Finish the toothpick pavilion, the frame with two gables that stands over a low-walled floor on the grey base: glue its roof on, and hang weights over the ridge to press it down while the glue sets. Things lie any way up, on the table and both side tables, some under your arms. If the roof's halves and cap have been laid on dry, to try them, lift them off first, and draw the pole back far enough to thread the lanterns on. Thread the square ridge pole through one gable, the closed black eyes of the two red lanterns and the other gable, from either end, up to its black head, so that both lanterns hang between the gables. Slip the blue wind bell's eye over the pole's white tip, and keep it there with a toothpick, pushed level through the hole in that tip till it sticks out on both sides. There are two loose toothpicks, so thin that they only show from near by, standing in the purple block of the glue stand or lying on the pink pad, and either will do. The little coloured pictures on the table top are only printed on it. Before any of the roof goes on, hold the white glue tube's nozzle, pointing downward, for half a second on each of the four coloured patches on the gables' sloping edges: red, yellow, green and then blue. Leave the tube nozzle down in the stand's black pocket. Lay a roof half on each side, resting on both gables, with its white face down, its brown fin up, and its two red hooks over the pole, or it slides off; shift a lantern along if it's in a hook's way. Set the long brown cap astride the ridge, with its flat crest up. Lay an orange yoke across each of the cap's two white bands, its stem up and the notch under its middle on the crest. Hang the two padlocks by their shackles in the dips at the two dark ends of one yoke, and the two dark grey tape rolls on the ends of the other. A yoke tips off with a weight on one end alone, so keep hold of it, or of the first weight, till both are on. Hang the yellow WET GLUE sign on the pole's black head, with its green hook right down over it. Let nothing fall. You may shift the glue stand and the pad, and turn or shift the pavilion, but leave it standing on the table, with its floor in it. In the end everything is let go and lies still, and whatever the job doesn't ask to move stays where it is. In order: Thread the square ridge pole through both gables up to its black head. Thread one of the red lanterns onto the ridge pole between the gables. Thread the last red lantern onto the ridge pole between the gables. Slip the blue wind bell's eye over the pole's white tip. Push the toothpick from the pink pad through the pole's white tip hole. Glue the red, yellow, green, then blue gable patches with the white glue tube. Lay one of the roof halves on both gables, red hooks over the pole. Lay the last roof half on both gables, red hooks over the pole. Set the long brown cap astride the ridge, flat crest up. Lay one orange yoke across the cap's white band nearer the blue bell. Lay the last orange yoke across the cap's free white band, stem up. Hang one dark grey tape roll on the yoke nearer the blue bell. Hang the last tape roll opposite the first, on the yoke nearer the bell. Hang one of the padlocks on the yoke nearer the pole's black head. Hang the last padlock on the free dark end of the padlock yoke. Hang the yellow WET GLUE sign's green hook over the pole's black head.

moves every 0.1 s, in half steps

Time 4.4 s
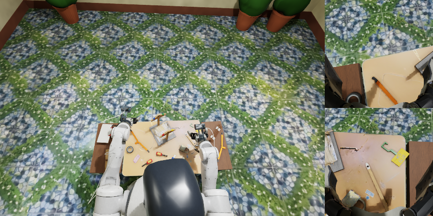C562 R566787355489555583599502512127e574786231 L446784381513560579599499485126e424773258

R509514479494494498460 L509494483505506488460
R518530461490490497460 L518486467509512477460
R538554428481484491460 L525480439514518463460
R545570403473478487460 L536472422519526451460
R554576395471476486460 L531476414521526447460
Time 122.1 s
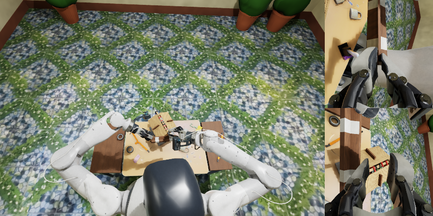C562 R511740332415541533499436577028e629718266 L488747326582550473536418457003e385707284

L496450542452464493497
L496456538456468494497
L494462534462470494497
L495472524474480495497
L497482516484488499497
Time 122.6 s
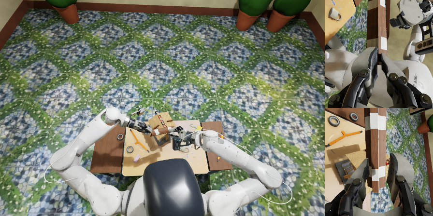C562 R511739332415541533499436577028e629718266 L488738333590538479538408494003e385708283

L498490508492494498497
L500494504
L500496502
hold
hold
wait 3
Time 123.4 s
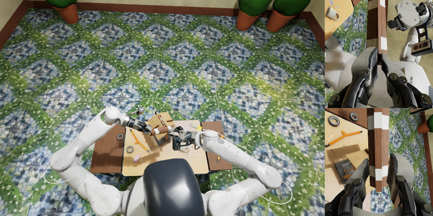C562 R511739332415541533499436577028e629718267 L488737334591537480538407499003e385708283

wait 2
R482508507
R467516514
R461522512
R465524512
R480516507500498498473
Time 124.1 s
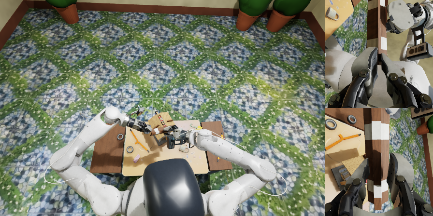C562 R503742335415540533499435576022e625719273 L488737334591537480538407499003e385708283

R496508502500500498473
R502502500498500500485
R502502500498500500488
R502502500500500500488
R502502500500500500488
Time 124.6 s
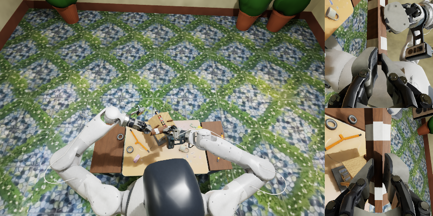C562 R503743335414540533498435576013e625719274 L488737334591537480537407499003e385708283

hold
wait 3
L500502500500500502519
L500500502500500502519
L500500500500500500515
hold
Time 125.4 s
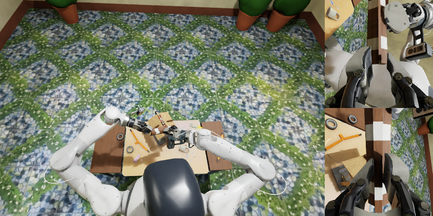C562 R503743335414540533499435576013e625719274 L487737334591537480538407499021e385708283

hold
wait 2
L478492505
L458484508
L440502499512506503510
L435524481522516507510
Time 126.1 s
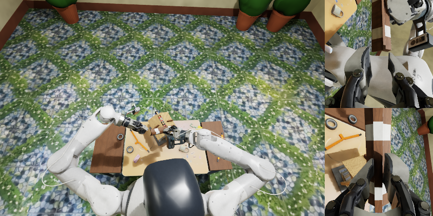C562 R503743335415540533499435576013e625719274 L479737333589540478539408491027e383707280

R500498506492512502490 L430562458533528514507
R501498514484524505490 L427590440539536518500
R501492518477538511490 L428600428541540518500
R503488524471548516490 L430598428541542518500
R501492522467550514490 L439594439541544518500
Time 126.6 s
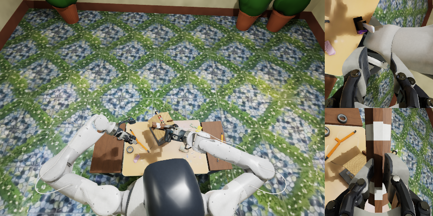C562 R505742340423542548525451583013e624719275 L462757320574560471542424449031e378707271

R501494524467550514490 L445590451543544520500
R498500528464550510490 L458582468543544520500
R498508534462550508490e453508557 L469574478541544518500
R494518544462548502490e440506567 L482568493541544518500
R493532550458546498490 L488566503539546520500
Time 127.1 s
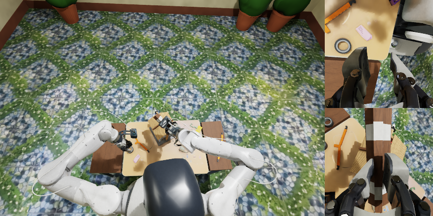C562 R506747350450560562569485571013e612719289 L450780315546586477521464409031e376708268

R489548559456542492490 L501560516539548520500
R488558567453540487490 L509554526539548520500
R489568565455538486490 L516554531539548520500
R491570561459534486490 L522554531537548522500
R496558538477520491490 L533560526533548524500
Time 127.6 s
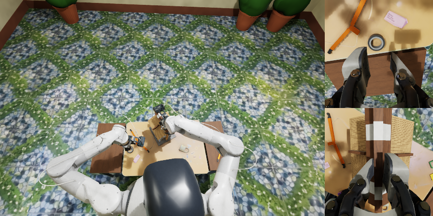C562 R503763363475585546587499549013e592717303 L451795324519598497483500402031e382714277

R499542518494508498490 L541562524531550526500
R502524504 L557574509524550531500
R502510502 L568580500518550537500
R500498504 L582582492512546539500
R500498504 L583580487508540540500
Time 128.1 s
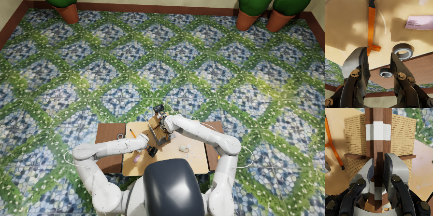C562 R503768364476586544588500547013e590718304 L464811327493599513445507417031e398725293

R500498504 L563558489504526528500e610512570
L540538494501516518500e581488550
L510512507503508512500
L502504504
L498500504
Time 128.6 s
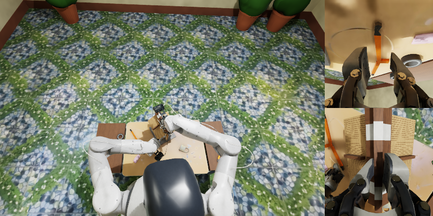C562 R503768365476586545588500547013e590718304 L473820325481597516433499425031e415727303

hold
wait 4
R502506500
R502512500
R502512498
R502514496
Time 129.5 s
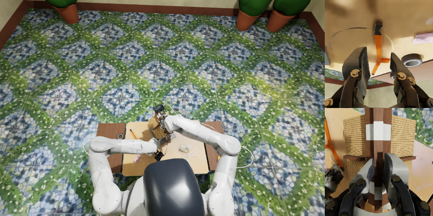C562 R503769365476586545588500547013e590719304 L473820325480597517433499425031e415727304

R502516498500498498490
R504516496
R502516498
R502516498
R502514498
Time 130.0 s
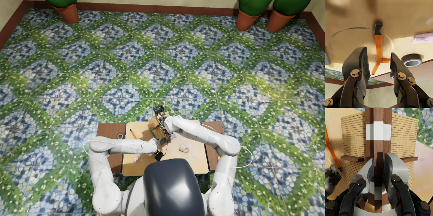C562 R503772365476586545588499547013e590721304 L473820325480597517433499425031e415727304

R502514498
R502516498
R502512498
R502506498
R502504498
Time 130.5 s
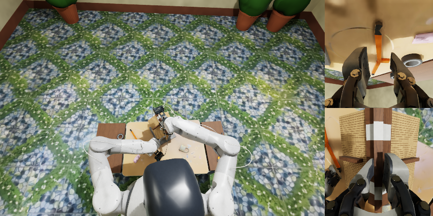C562 R503774365476586545588499547013e590721304 L473820325480597517433499425031e415727304

R502504498
R502504498
R502504498
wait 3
R500502498498500500516 L496514504
R500502500498500500516 L494526508
R505480490500500500513 L490540507500502500500
R511456481 L492544506e515492509
R511446481 L492540502e519486513
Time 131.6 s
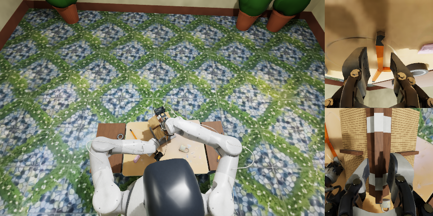C562 R505771361477587544588499548028e592720303 L472828327481597517433500426031e416728304

R509450485 L489526511
R506470492 L492514506500500500468
R500484500 L498506500498500500468
R500492502 L500502496498500500480
R500492502 L500502498500500500490
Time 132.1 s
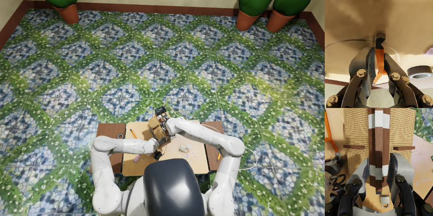C562 R506767360476586544588499548028e594718302 L471830329481597518433500426011e418728305

R500492502 L500502498500500500489
R500492502 L500502496500500500489
R500492502 L500502496
R500494502
hold
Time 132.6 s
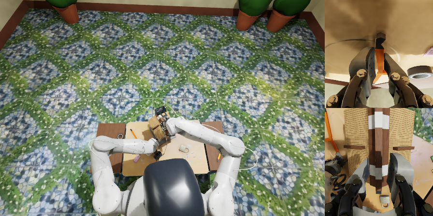C562 R506766360476586545588499548028e594717302 L471830329481596518433500426011e417727305

hold
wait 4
R526492491498498498505 L500478496
R551484481496498498505 L500454496498500498490
R590480469496500498500 L510416495493488484490
R616484456494502498500 L518390493486476471490e441426489
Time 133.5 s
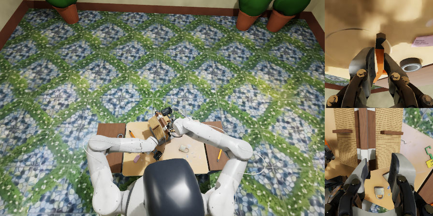C562 R519763355477588541588500548032e604716296 L471820325486598511437500422011e412722303

R625510449492512498500 L526370493482468459490e424422474
R621534447492520500500 L525364489481464453490
R617556446492524498500 L528366491481462451490
R615568446490528499500 L527372489479464451490
R611574444490530499500 L526388499479464451490
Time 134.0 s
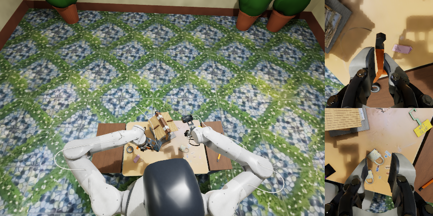C562 R550773343486591540596502529032e624720275 L478789320527596491466501406011e393708293

R611576446490530499500 L524404503481464449490
R609580444490530499500 L522420507481464449490
R609582446490532499500 L522428507481464449490
R607584444490532499500 L523438511481464449490
R607582444490534501500 L523444511481464447490
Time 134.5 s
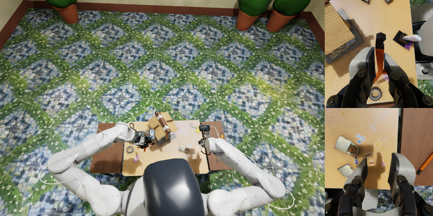C562 R575789332496593536600503503032e633723254 L485771321566574491494493400011e382708279

R609582442490534501500 L521452513481464447490
R611584444490534499500 L521458515481466447490
R611584444490534499500 L521464517481466447490
R611584444488534499500 L521468517481466447490
R605578448490532499500 L519472517481466447490
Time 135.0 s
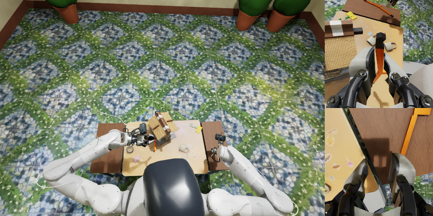C562 R605810318507596529596502471032e635721236 L492759326595528510519472406011e378713270

R598570453492528498500 L519476517481466447490
R568550462492520498500 L517480517479466449490
R545534474494514498500 L521480517479468449490
R517518489 L519482519481466449490e514560503
R508510494 L515486519479466449490e520570503
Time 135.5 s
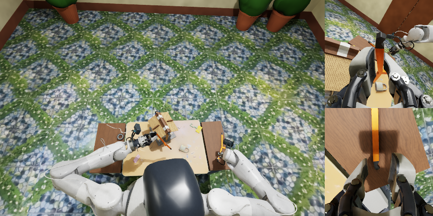C562 R617819312511597524591500458032e635720233 L496753332591488540527446421011e380724270

R502504498 L509486524477464447490
R502504498 L508488528477462449490
R500504498 L504494530477460453490
R500504498 L500498532477460453490
R500504496 L494502534476460455490
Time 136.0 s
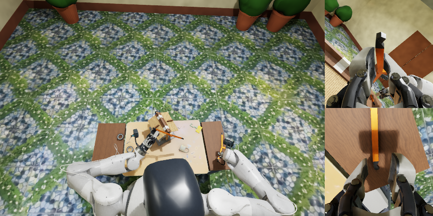C562 R618819312511597524591500458032e635720233 L496751340559466573522420444011e389742272

R500504496 L488506539472460455490
R500504498 L480512543470458458490
R500504498 L474516545470458462490
R500504498 L469522548468458464490e563568481
R500504498 L463526550466456464490e567566474
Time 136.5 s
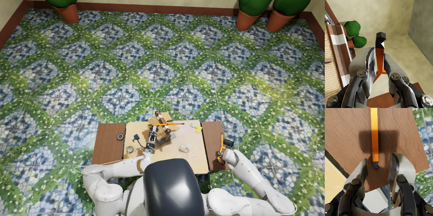C562 R618819312511597524591500458032e635720233 L490757351516477596507403476011e404758270

R500504496 L455530553464454464490
L455530553464456466490
L461530548468460470490e581550474
L464532544472464471490e586548467
L471540526483476481490
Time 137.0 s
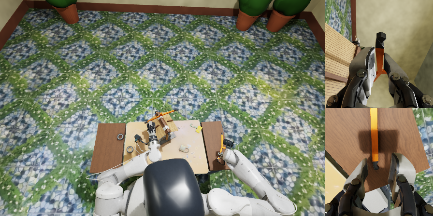C562 R618820312511597523591500458032e635720233 L481766362481506598484401503011e422770265

L483536513494488494490
L492522504e515512479
L496504502e511510481
L494500502
L496498502
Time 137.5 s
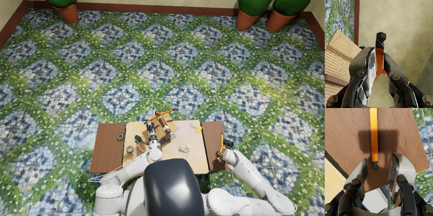C562 R618820312511597523591500458032e635720233 L480770363478509597483402505011e426772262

L496498502
L496496502
L496496502
L496496502
L496496502
L496496502
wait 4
L502506500502502498490
L504512500502504496490
L504514498
L502514498e515512473
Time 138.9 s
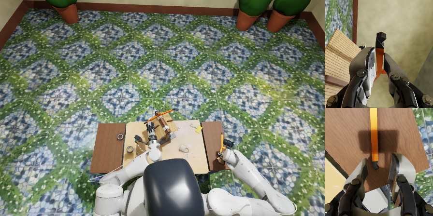C562 R618820312511597523591500458032e635720233 L480770364479508597481402504011e425772262

L502516498e518514469
L498520498
L498516500
L500508500
L502506500
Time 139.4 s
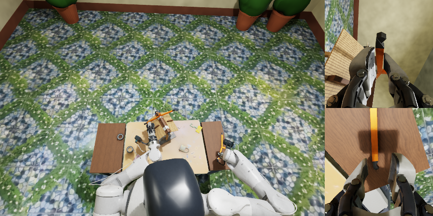C562 R618820312511597523591500458032e635720233 L480773363479508597481402504011e427774258

L502502500
hold
hold
R496512506 L500504500
R495526510 L500506500
R497538510 L500504500500500498515
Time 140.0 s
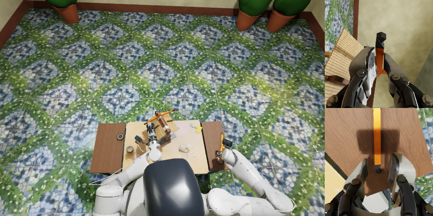C562 R617823313511597524591500458032e635721235 L480773363479508597481402504011e428774257

R501544510 L500504498500500500515
R502538508 L507500474500500500512e510510467
R504528504 L513496447e513512447
R504514502498500500468 L515498441
R502506500498500500468 L513498449
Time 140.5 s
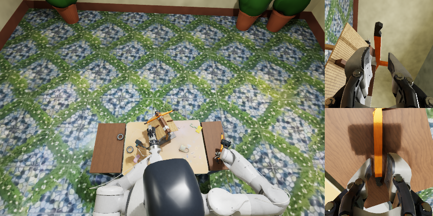C562 R617829315511597523591500458016e635723240 L481772355479507597481402503024e429776250

R500502502500500500481 L510500469
R500500502500500500490 L505504488e507504482
R502500502500500500490 Le507502486
R500500502500500500490
R500500502
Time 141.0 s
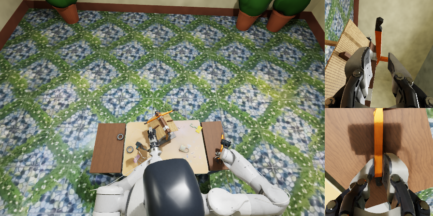C562 R617829315511597523591500458011e635723240 L482772352479508597481402504024e428776247

hold
hold
R500476502 L480494499500512504540
R498454502 L456490496501524510540
R473440527518492493490 L412482495501538518537
R446438547533482486490 L391476492501550524519
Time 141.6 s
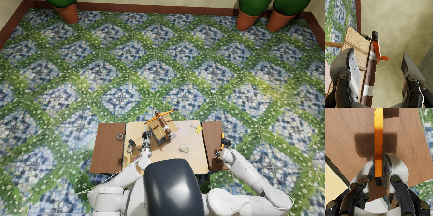C562 R614821317514594530592499461011e635722238 L472771352501508600490401508068e408767244

R413442557543472482490 L381484492494550530508e312356462
R399446564549468479490 L392502494486548533500e348334474
R387452560549466479490 L404524499476540533500
R389454558549466477490 L412540503468536538500
R391454556547464477490 L426550504464532538500
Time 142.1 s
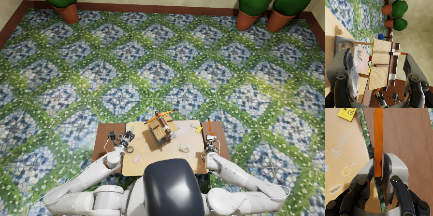C562 R591807335517567573599490487011e634727244 L450777350535534587523407527072e376731242

R393456554547464477490 L426558508462528538500
R401454551545462476490 L434562510460526536500
R411454549543464472490e476586499 L435562514460522538500
R420452544541466472490e480572495 L441562513460520538500
R422448542540460470490e484550501 L447564513460520534500
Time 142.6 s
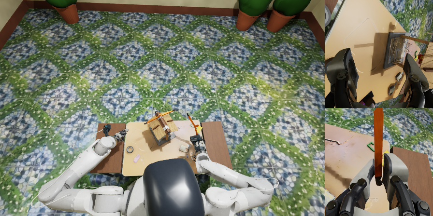C562 R566792348495530595593467515011e630738250 L435795349534575556560437548072e374724250

R434446534532456468490 L449566515458520534500
R449444529528456466490 L449568515458520534500
R461436522524454463490 L455566514458520534500
R469436518520454461490 L453568513458518536500
R469434518524458459490 L459562512462518532500
